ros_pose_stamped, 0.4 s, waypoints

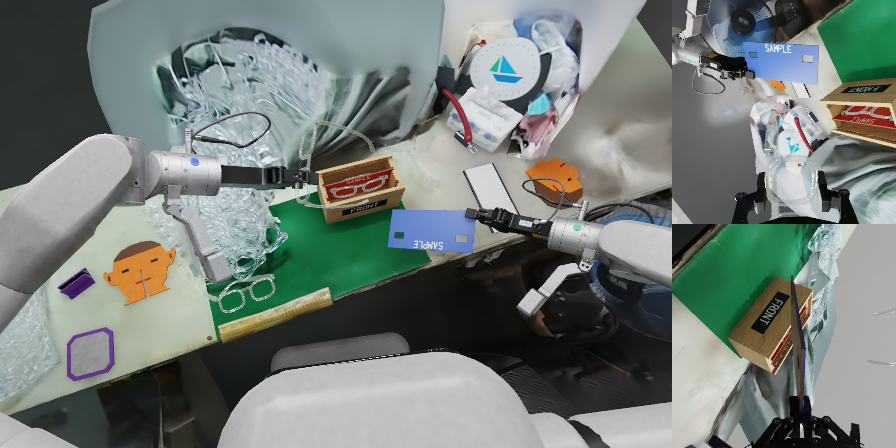R 354 -277 200, 54 73 -43, -1 52 86, 2. L 409 33 317, 9 -86 -50, 35 49 -80, 46. Camera 119 20 844, 37 -5 -93, -15 -99 0
right_pose: {position: {x: 0.3540, y: -0.2769, z: 0.2004}, orientation: {x: 0.133, y: 0.836, z: 0.473, w: 0.245}}
right_gripper: {position: 0.0024}
left_pose: {position: {x: 0.4091, y: 0.0326, z: 0.3171}, orientation: {x: 0.134, y: 0.855, z: -0.485, w: 0.127}}
left_gripper: {position: 0.0459}

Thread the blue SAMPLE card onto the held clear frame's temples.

right_pose: {position: {x: 0.3585, y: -0.2713, z: 0.2105}, orientation: {x: 0.102, y: 0.849, z: 0.466, w: 0.225}}
right_gripper: {position: 0.0000}
left_pose: {position: {x: 0.4029, y: 0.0255, z: 0.3121}, orientation: {x: 0.234, y: 0.829, z: -0.482, w: 0.161}}
left_gripper: {position: 0.0000}
